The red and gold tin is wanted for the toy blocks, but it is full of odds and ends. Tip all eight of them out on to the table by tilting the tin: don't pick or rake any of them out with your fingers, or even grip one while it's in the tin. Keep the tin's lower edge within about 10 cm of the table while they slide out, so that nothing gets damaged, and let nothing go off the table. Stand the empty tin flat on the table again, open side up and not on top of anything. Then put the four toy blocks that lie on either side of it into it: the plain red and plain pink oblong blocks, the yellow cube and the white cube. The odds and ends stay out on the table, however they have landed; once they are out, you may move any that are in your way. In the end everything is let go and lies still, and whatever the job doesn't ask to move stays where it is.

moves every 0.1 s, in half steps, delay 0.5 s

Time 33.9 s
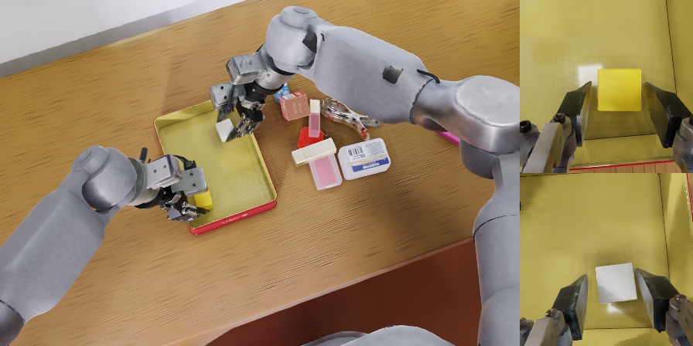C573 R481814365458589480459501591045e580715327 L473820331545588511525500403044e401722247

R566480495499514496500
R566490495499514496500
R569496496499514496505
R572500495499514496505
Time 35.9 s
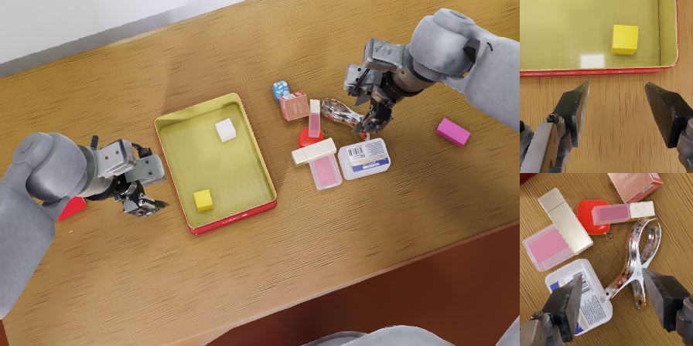C573 R546799365471596500514505599056e632698306 L453799329540591513532499405050e391709238

R573500497500516494500 L427500494496492505500
R575500498500516494500 L427500494496492505500
R575502500500518494505 L428500497499492504505
R573502499500516494505 L425504494499490504505
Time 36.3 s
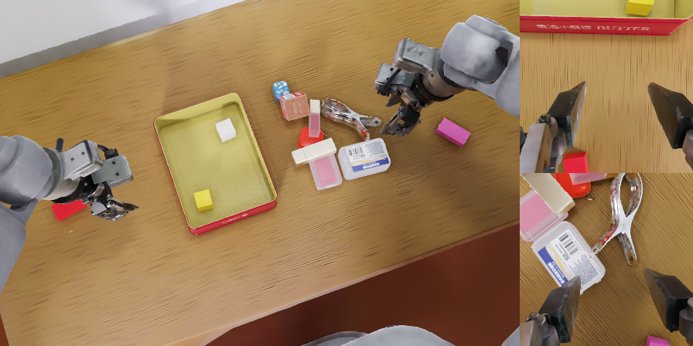C573 R562799364476597503528504596057e637689302 L438799328537592514536500407055e389707234

R575504500500514494505 L427506494498492506505
R573508499500516494500 L431508496498492506500
R546506500499510496500e505486491 L457504499
R535512499499506496500 L464512496
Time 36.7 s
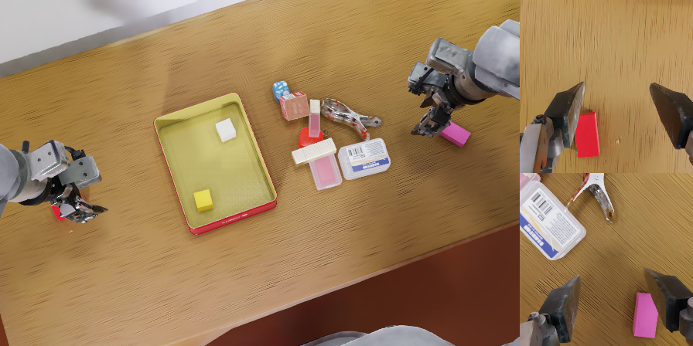C573 R576800364481598505539503592058e641683297 L424799327533593514541499409058e388705231

R534516503501508498500 L465518499499498502500
R537520500501508498500 L464522496497496503500e504516499
R530518498499506498500 L478518496e504516499
R515518498 L492516500500496500500
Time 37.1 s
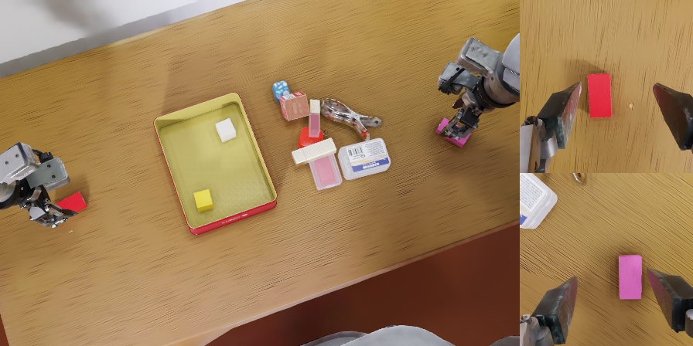C573 R589801363485599506548502588063e644680293 L412800326530594515545500411062e387704230

R508520500501504498500 L496518501
R505520497 L500518500
R504518495e489490516 L500516500
R502516499499502498500e487488517 L500516500
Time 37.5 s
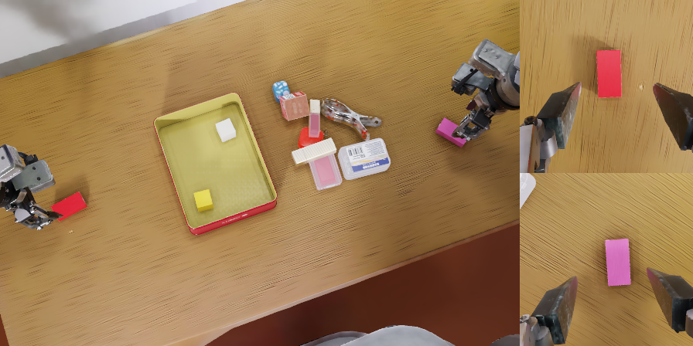C573 R595803364487599507552501585063e644680292 L406803326528595514546500411062e388705230

R508514502 L499518498
R504514501 L499516498500498500500
R504514499 L499512498
R502508499 L501508498
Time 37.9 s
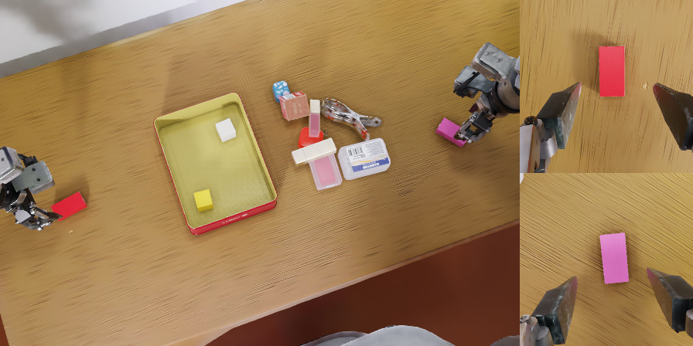C573 R596807364487599507554501584063e643680293 L405806326528595515547500412062e388707230

R502504499 L500504500
hold
Re496492505
Re496492505
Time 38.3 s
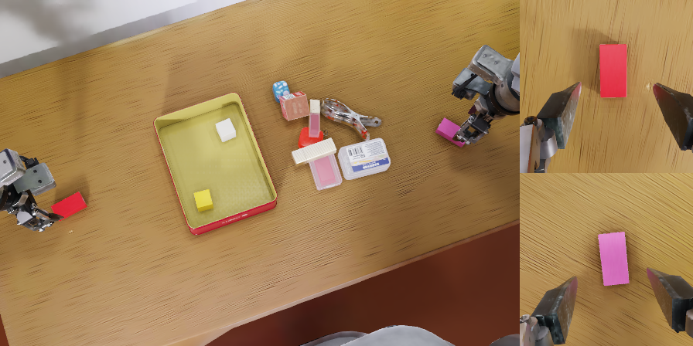C573 R596809364488599507555500584063e642679296 L405808326527595515548500412062e388707230

hold
hold
hold
hold
hold
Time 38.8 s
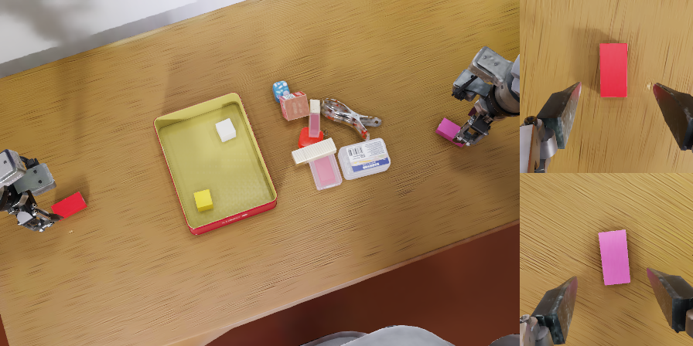C573 R597810364488599507555501584063e641678296 L405809326527595515548500412062e388708230

R498506501 L503514503500498500500
R497514503 L507528506500496500500
R497536503501502498492 L509542505498496499491
R497552503501502498492 L507548506498496499491
R498552499498498499491 L505546504498498501492
R502548501498500499494e467504537 L504538501
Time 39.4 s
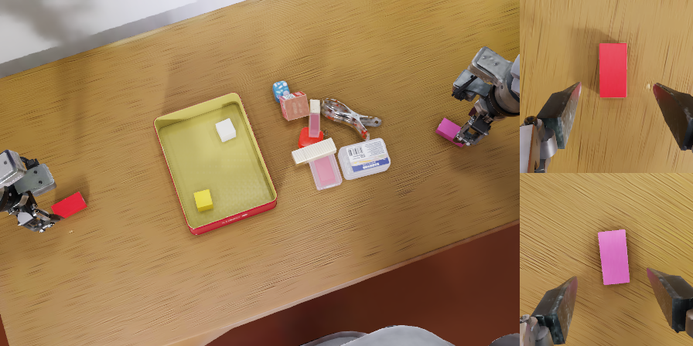C573 R596810364488599507555500584063e640678298 L405810327527595516548501413062e389709231

R502532501499500498462e474498528 L500524500500500500463
R507520496499498498464 L499514498500500500464
R502510499500500500475 L498506499500500500474
R505506497498500499489 L500502500500500500488
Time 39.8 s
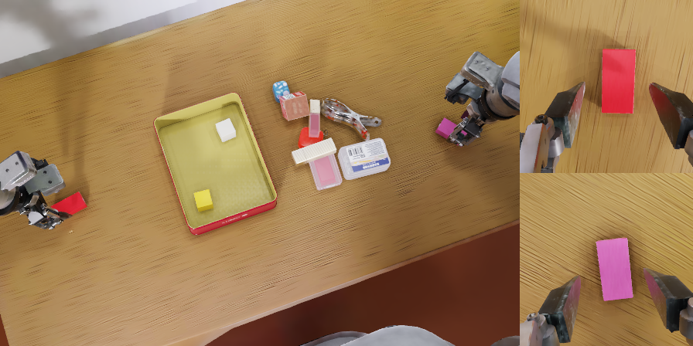C573 R595818365488599508555500584055e637679302 L407818328527595515551500414054e391712234

R505506495499500498488 L500502500500500500488
R505506495499500498488 L500502500500500500488
R506492493 L501488498
R506478493 L501474498
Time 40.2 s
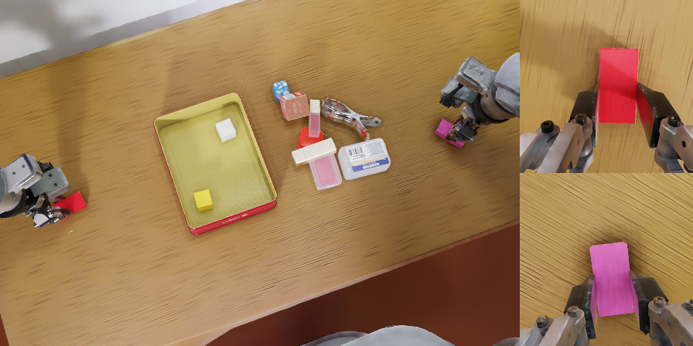C573 R595822366488599508555500584029e633679306 L407822329527595515551500414029e392714235

R497454495 L503450503
R490440499 L506434508
R481440501e516472480 L514436510
R477446500e509472484 L518444509
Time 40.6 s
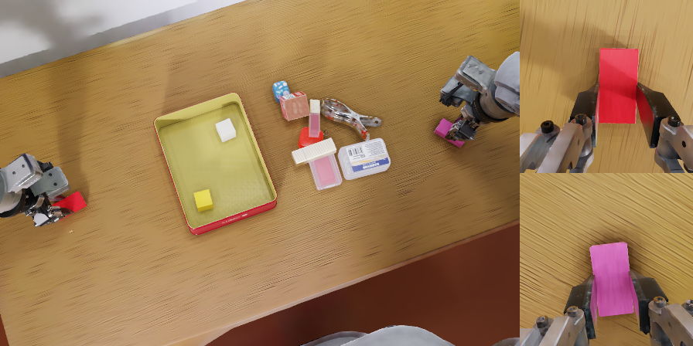C573 R595821366489599507555500584029e634679305 L407821328527595515551499414029e391713235

R486470498 L515466504e498500493
R494490500 L505486504e500506494
R502500494
R501500496
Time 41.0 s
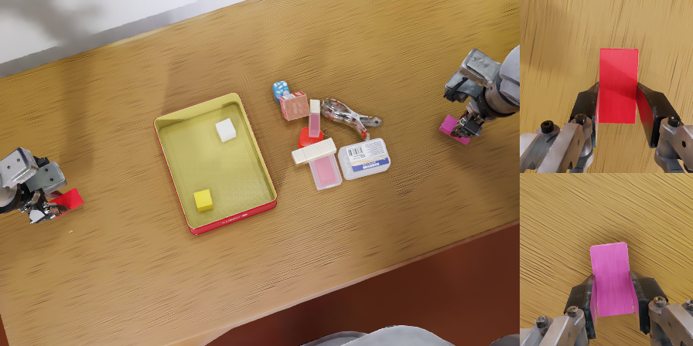C573 R594811365489599507555500583029e637676302 L408811329527595515551499414029e390710233

hold
hold
hold
R487488494500494500490
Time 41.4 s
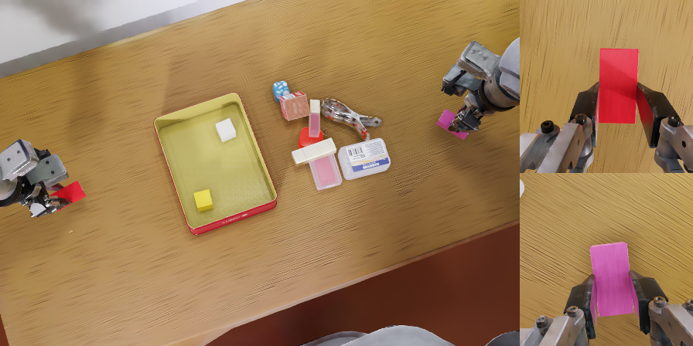C573 R592807365489599507555500584029e638673301 L410807329527595516551500414029e389709232

R474472491500490500490
R448468486499484502490
R436470483501478502490
R433474480500476500490e473462524
R433482480500476500490e459458534
R434488482501474498490
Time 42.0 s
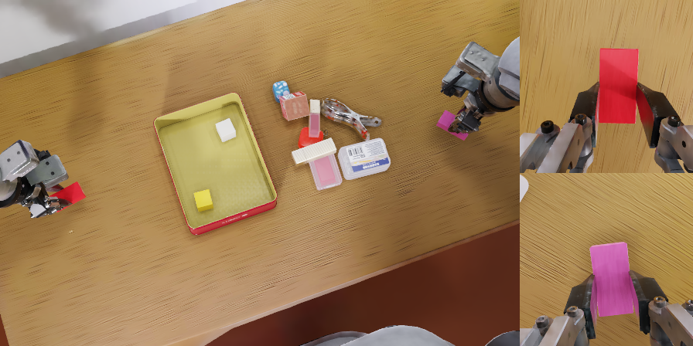C573 R590805364489599507552500586029e637672301 L410807329527595515551500414029e389709232

R434496478500474500490
R430500477500474500490
R430500475498472499490e443470540
R427500478500470500490e435466542
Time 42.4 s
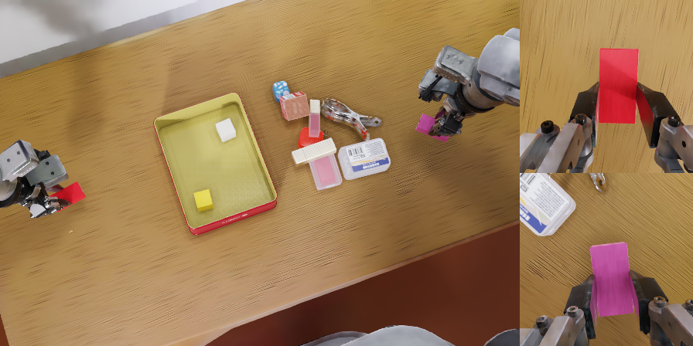C573 R577800361487599505537500593029e634668304 L410807329527595515551500414029e389709232

R435500480501472498490 L505492504
R434500478500472500490 L509488505500502500490
R430502477500470500490 L526474518502506501490
R428500476498470499490e433482533 L541464526502506501490
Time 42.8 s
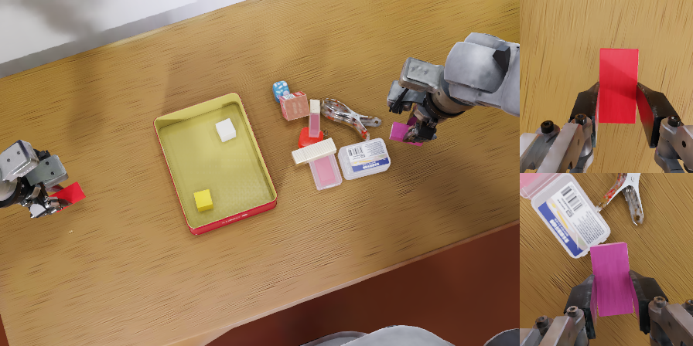C573 R563800356486599502520500598029e625663311 L410807329527595515551500414029e389709232

R428500474498470499490e429482530 L555466534500508500490
R433502480500470500490 L559476535500508500490
R432502477500470500490 L561486535500508500490
R429500478500470500490 L559492533500510500490
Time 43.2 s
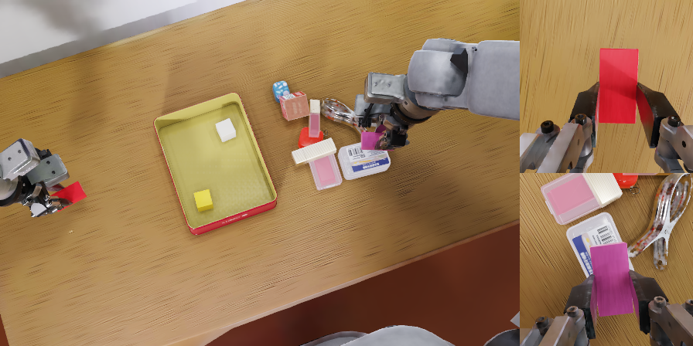C573 R550799353487599500499499600029e613659318 L412805330527595515550500413029e390709234

R427500478500470500490 L559494535500510500490
R429500480500470500490 L557496534500508500490
R429500480500472500490 L557500534500508500490
R429500480500472500490 L557500534500510500490
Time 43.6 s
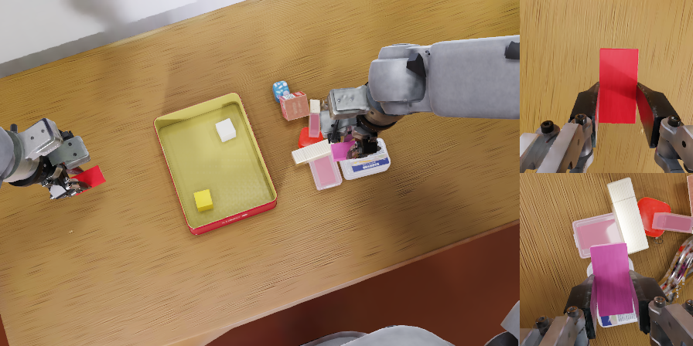C573 R536800348487599497478500598029e600656323 L424800337528595513545500411029e392708240

R427500478499472502490 L557500534500510500490
R427500478499474502490 L557500534502508501490
R429504478500476500490 L559504535500508500490
R427506480500476500490e447522510 L557506534499508502490
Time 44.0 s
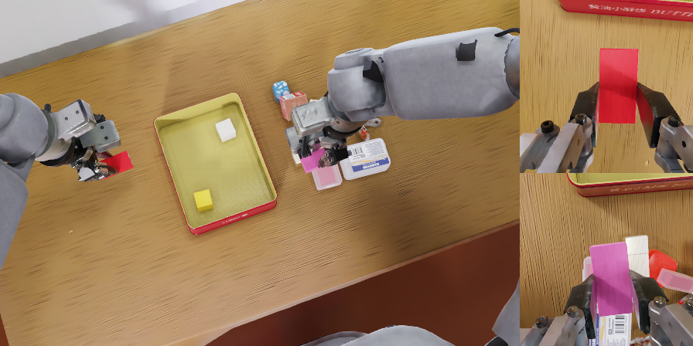C573 R522799344488599494458500591029e588656327 L436799344529595512539500408029e396710249

R431516479500476500490e451532512 L553514533499508502490
R431524479499480502490 L551526533500506500490
R443542480499482502490 L541544526500506500490
R454552485500484500490 L531556517
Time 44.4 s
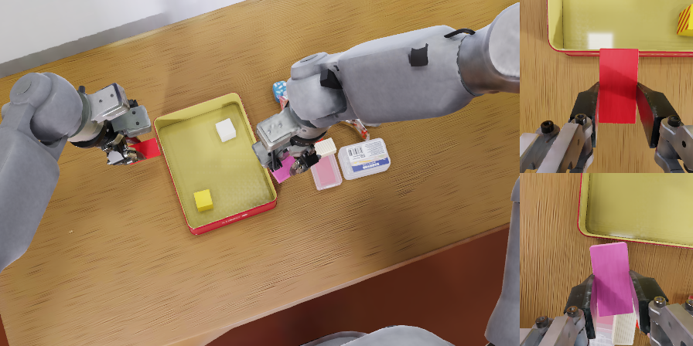C573 R508800340489599492442500581029e576657329 L449799351530595510532500405029e403711258

R476536489498492499490e483544508 L512540508
R487534494e502546509 L505536504
R490538499 L503538505
R491540495 L506542500
